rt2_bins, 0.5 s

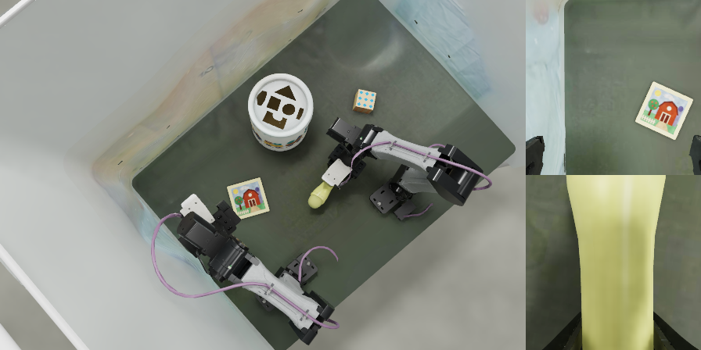R 154 -95 61, -12 49 -86, 98 20 -3, 33. L 280 278 312, 47 2 -88, 2 -100 -1, 90. Camera 182 172 1480, 8 -7 -99, -64 -77 0

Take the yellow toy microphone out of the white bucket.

0 127 128 108 128 127 130 225 128 128 128 128 128 128 0
